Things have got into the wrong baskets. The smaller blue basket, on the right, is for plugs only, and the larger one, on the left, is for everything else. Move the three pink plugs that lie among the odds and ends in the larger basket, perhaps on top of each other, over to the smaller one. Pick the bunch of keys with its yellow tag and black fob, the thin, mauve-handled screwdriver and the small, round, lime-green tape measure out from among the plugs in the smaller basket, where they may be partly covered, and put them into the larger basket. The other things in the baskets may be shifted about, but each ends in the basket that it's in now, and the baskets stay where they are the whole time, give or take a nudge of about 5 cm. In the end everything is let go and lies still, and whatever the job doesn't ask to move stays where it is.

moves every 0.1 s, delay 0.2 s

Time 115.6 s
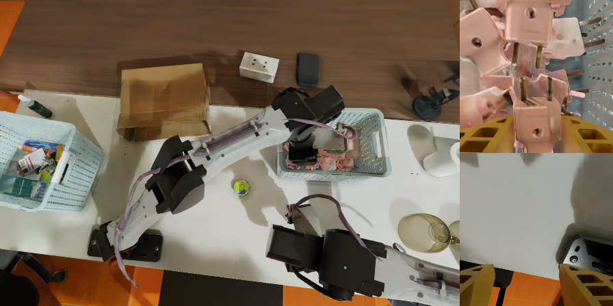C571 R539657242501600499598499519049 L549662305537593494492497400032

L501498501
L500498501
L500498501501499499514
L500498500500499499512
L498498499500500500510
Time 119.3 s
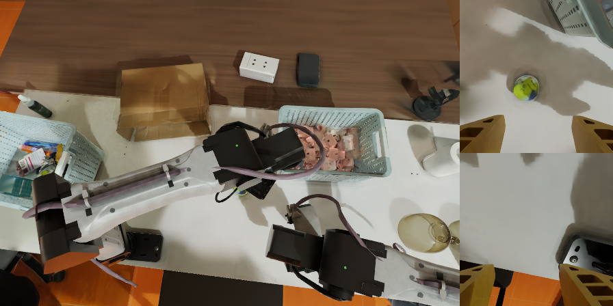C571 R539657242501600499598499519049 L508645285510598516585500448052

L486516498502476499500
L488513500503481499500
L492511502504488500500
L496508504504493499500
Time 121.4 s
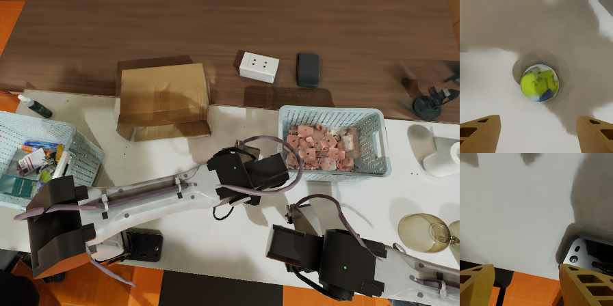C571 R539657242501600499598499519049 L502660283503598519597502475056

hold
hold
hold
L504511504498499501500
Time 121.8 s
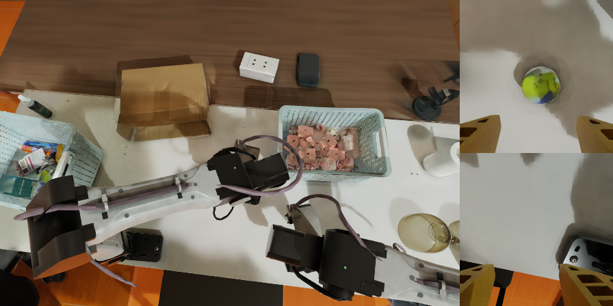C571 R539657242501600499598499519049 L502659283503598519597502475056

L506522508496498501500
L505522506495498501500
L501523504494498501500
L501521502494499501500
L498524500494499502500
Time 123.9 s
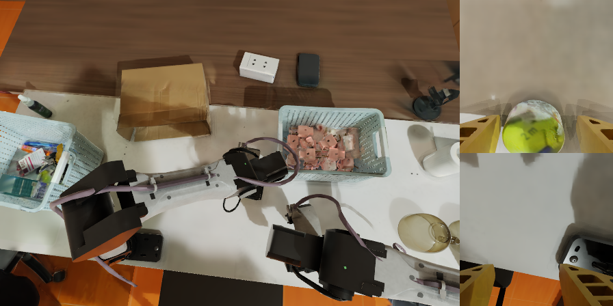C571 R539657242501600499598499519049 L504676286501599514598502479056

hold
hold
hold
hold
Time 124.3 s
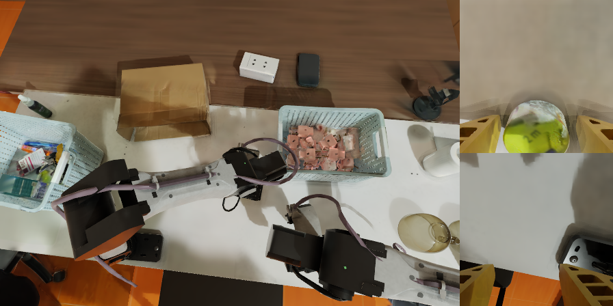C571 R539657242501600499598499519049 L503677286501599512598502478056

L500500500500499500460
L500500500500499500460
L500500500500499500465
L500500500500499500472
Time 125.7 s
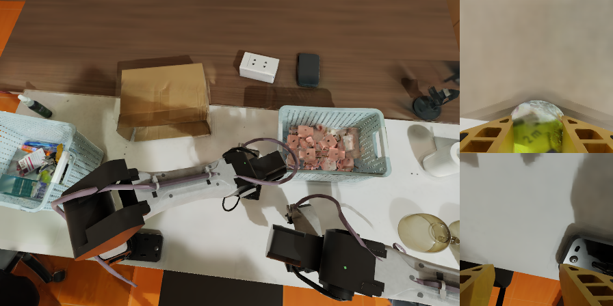C571 R539657242501600499598499519049 L502677285499599512597504478029

L516432502505501490490
L508418499505501491490
L499413497504500492490
L492416497504500492490
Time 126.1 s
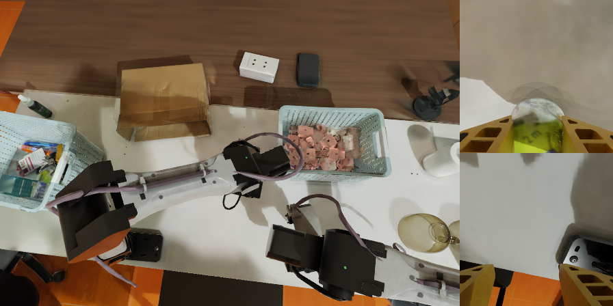C571 R539657242501600499598499519049 L502664285497599511598505479029

L482427497504500494490
L474434497504500495490
L471445500504500495490
L471453503504501495490
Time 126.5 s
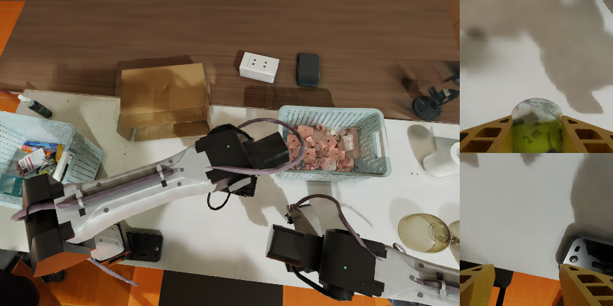C571 R539657242501600499598499519049 L495643282497599510598505479029

L470458503505502495490
L469460503505502495490
L466462503506502495490
L463466503505502495490
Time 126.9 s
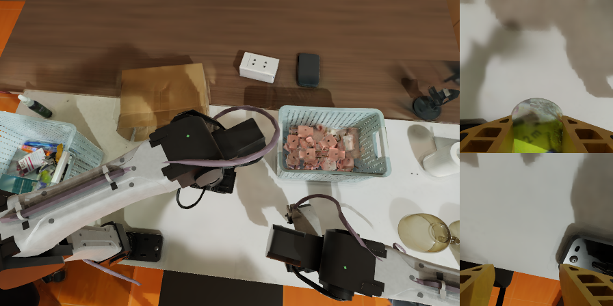C571 R539657242501600499598499519049 L484633283497599511598505481029

L460471503505503496490
L457477502505503498490
L456483500504504499490
L455487500503504499490
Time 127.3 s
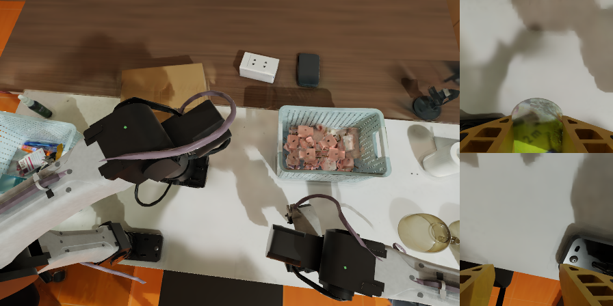C571 R539657242501600499598499519049 L472625284501599514599502483029

L454489500503504499490
L455490499503505499490
L456492498503506499490
L457493497502507500490
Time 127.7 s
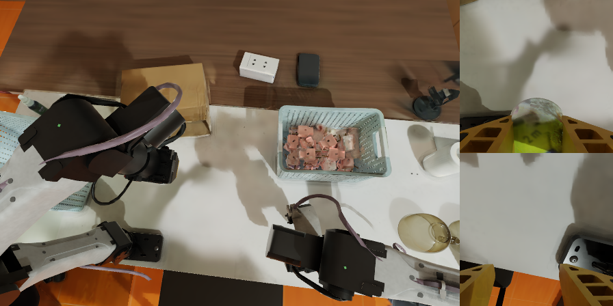C571 R539657242501600499598499519049 L457622286500599515599502486029

L458493496503507500490
L459493497504508499490
L459494496504508499490
L459494496504509499490
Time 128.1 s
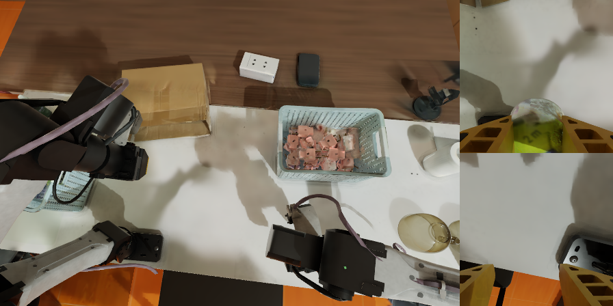C571 R539657242501600499598499519049 L442621287500598518599502488029

L461495496504510500490
L463495496504511500490
L464495496504511501490
L465494497504512501490
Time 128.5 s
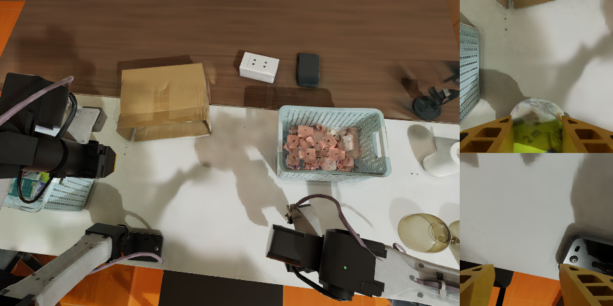C571 R539657242501600499598499519049 L426620288500598520600502491029

L465494498503512501490
L466493500503512501490
L466491502504512501490
L466488504505511501490
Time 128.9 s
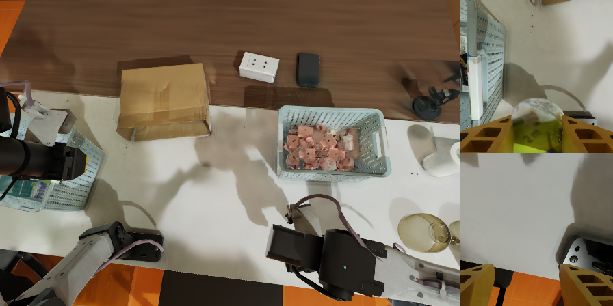C571 R539657242501600499598499519049 L411621287500598519600502491029

L465486505506511501490
L465487505505510501490
L465487506505509502490
L465487506505509502490
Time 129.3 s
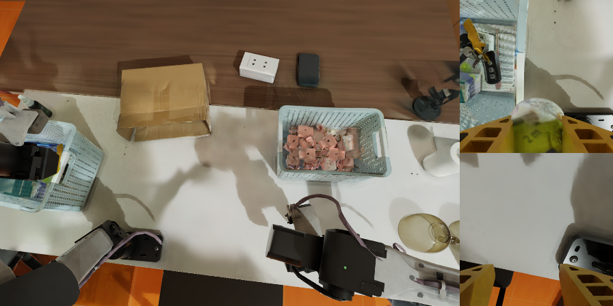C571 R539657242501600499598499519049 L397621287501598519599501490029

L464488506505508502490
L463489506505507502490
L463491507505507501490
L463492508505506501490
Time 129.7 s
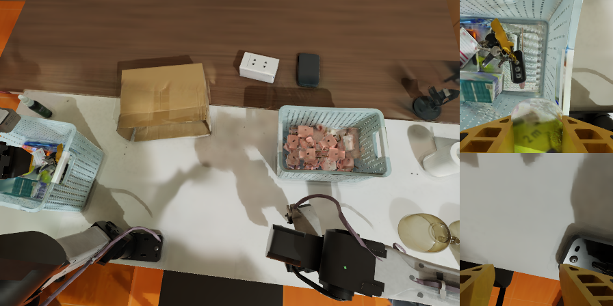C571 R539657242501600499598499519049 L383620288502598519599500488029

L463495509505506500490
L463498510505505500490
L464502511505505501490
L465504512505504502490
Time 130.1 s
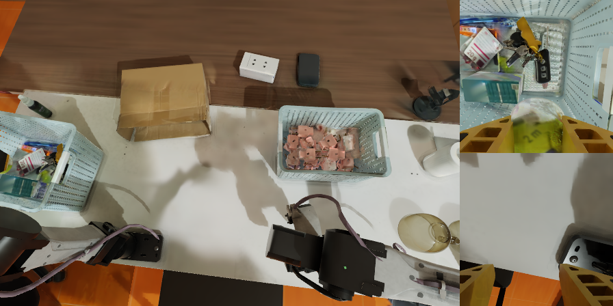C571 R539657242501600499598499519049 L369622289505598520599498487029

L465507513506504503490
L465509514507503504490
L469515514506503503490
L473519514505503502490
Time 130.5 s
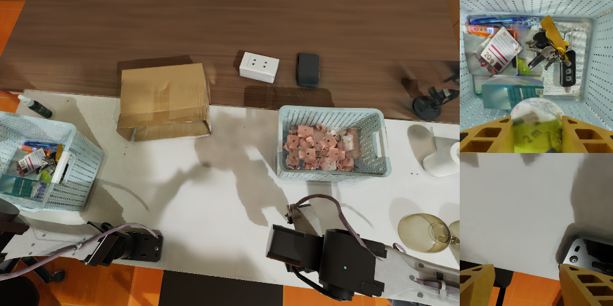C571 R539657242501600499598499519049 L357629292506598521599497486029

L479523514505503501490
L483527514504502501490
L489532513504502499490
L493535512503502499490
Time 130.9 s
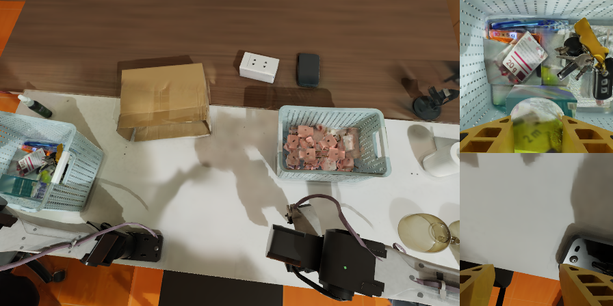C571 R539657242501600499598499519049 L348638295503597523599500485029

L497537512503502498490
L500536513502502498490
L502536514502502498490
L504536514502502498490
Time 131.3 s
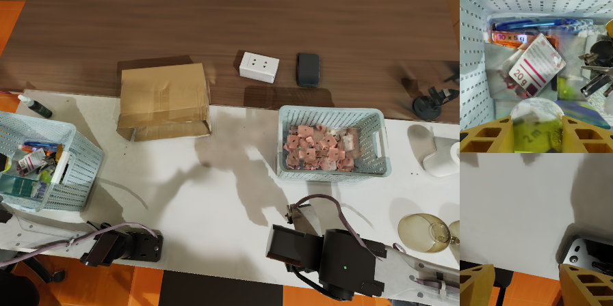C571 R539657242501600499598499519049 L344652297503597524599501485029

L507532514502502498490
L508528513502502498490
L506519510
L505514508502500499490
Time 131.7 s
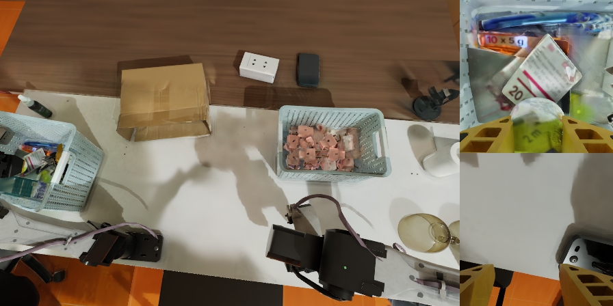C571 R539657242501600499598499519049 L344665299504597524599500484029

L504506508
L504501508
L504498508502501499522
L504498508503501499522
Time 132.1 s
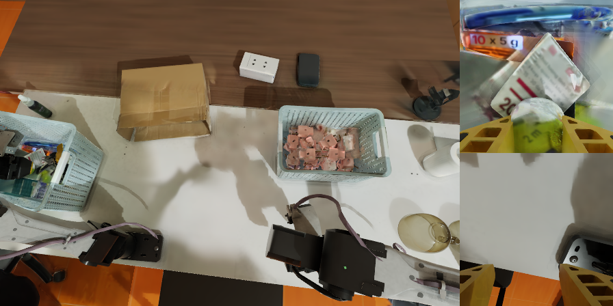C571 R539657242501600499598499519049 L344668300504597524599500485029

L503498508503502500518
L504498508503502500500
L504498507
L503498505
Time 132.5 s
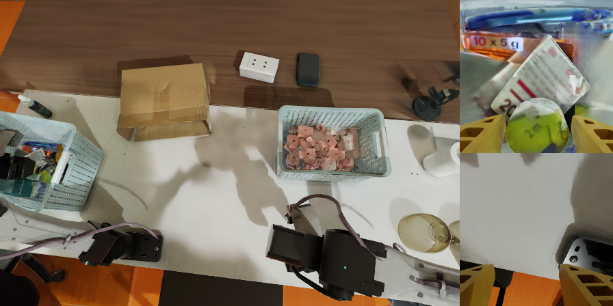C571 R539657242501600499598499519049 L344668300504597525599500485049

L501498502
L500498501
L493474499502499503500
L486450497503499506500
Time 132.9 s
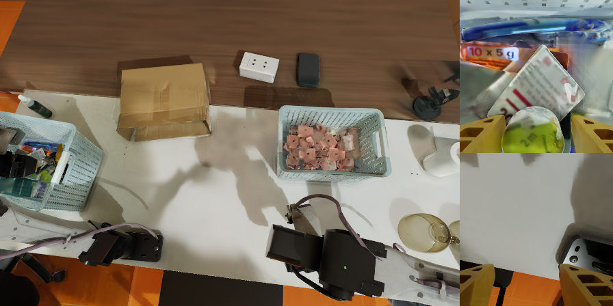C571 R539657242501600499598499519049 L345669302505596526599499484049

L484432496504499508500
L483421494506499512500
L487420491506500513510
L490423490505500512510
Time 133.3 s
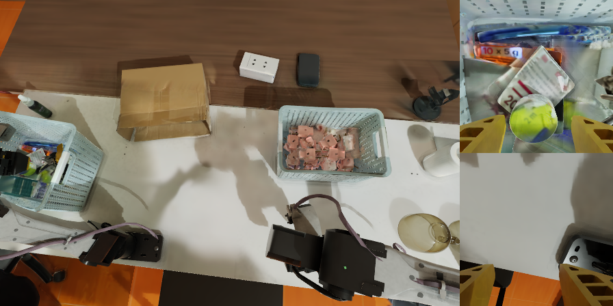C571 R539657242501600499598499519049 L344656301504596527599500485049

L492426490505501512511
L493427489505500512507
L496437489503501509509
L500447489502501505506
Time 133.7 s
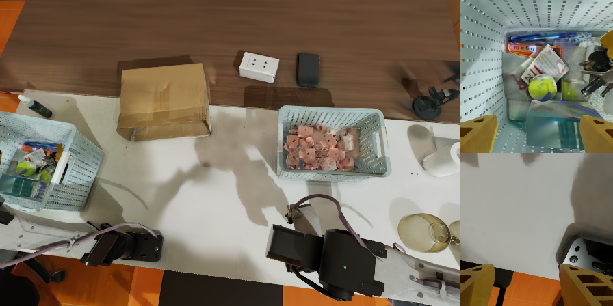C571 R539657242501600499598499519049 L343635298497595530599507485064

L499466492501501504500
L496481494501501504500
L496491495
L496492495
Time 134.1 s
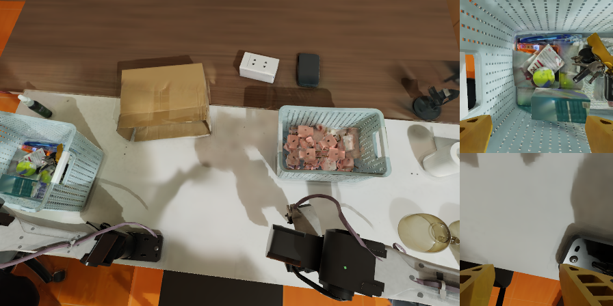C571 R539657242501600499598499519049 L344624297495595531598510484070

L496492495
L496492495
L497495496
L498498498
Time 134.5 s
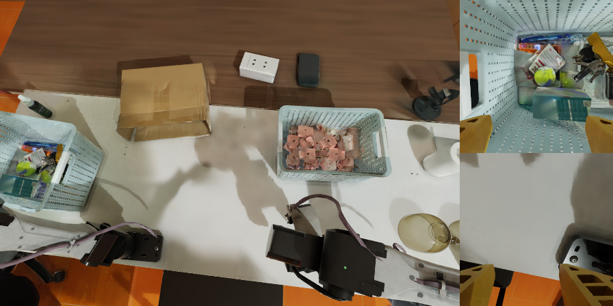C571 R539657242501600499598499519049 L344622296494595531598511484070

hold
hold
hold
hold
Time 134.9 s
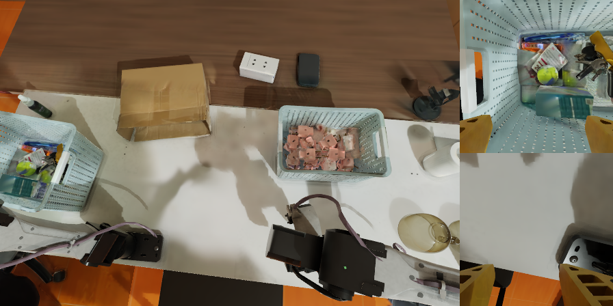C571 R539657242501600499598499519049 L343622296494595531598512483070

hold
hold
hold
hold
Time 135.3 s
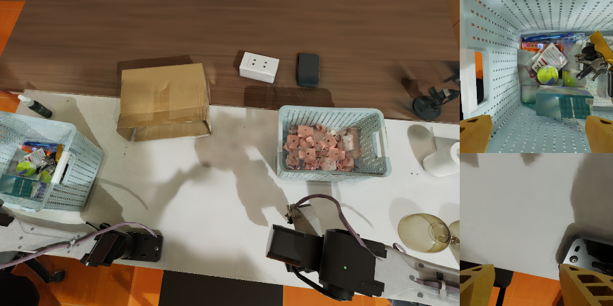C571 R539657242501600499598499519049 L343622296494595531598512483070

hold
hold
hold
hold
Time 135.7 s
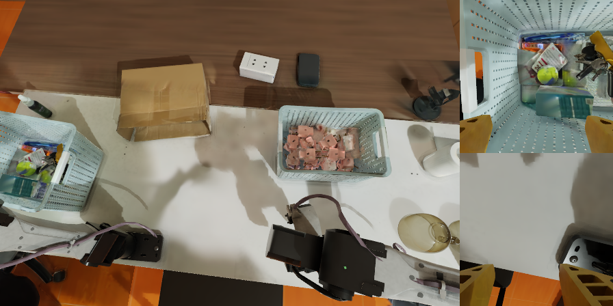C571 R539657242501600499598499519049 L343622296494595531598512483070

hold
hold
hold
hold
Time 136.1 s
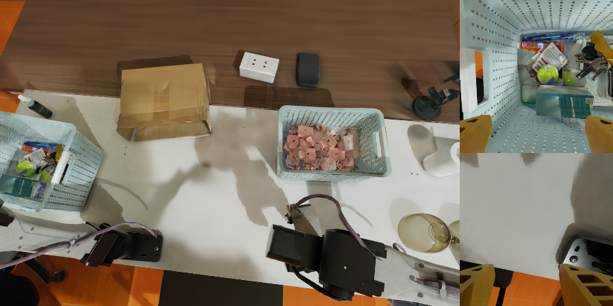C571 R539657242501600499598499519049 L343622296494595531598512484070

done
